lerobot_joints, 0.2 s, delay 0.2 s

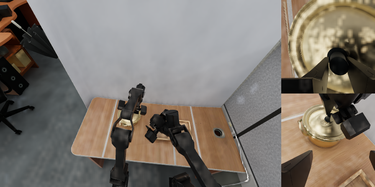R joints 22 62 47 -25 -20 -30, 280 18 197, 55 58 -60, 81 -55 20, 68. L joints -7 113 91 -66 -18 -8, 385 162 99, 8 29 -95, 3 -96 -29, 18. Camera -62 63 880, 62 4 -78, 10 -99 3
{"right_j1.pos": 21.8, "right_j2.pos": 61.8, "right_j3.pos": 46.7, "right_j4.pos": -24.5, "right_j5.pos": -19.8, "right_j6.pos": -30.0, "right_grip.pos": 80, "left_j1.pos": -7.1, "left_j2.pos": 112.9, "left_j3.pos": 91.3, "left_j4.pos": -66.0, "left_j5.pos": -17.6, "left_j6.pos": -7.7, "left_grip.pos": 21}

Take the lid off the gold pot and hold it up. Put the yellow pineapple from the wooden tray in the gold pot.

{"right_j1.pos": 21.8, "right_j2.pos": 61.8, "right_j3.pos": 46.7, "right_j4.pos": -24.5, "right_j5.pos": -19.8, "right_j6.pos": -30.0, "right_grip.pos": 79, "left_j1.pos": -7.0, "left_j2.pos": 112.6, "left_j3.pos": 90.8, "left_j4.pos": -65.4, "left_j5.pos": -17.2, "left_j6.pos": -7.6, "left_grip.pos": 46}
